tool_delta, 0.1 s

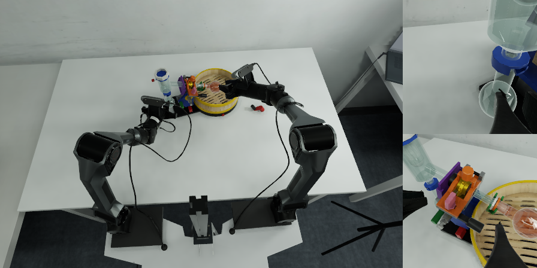R 83 738 604, -71 45 54, 67 21 71, 35. L -168 821 579, 22 37 90, 97 -1 -23, 20. Camera 924, -1 89 46, 100 1 0

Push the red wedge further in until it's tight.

R500500500500500500501 L489515473501502497480
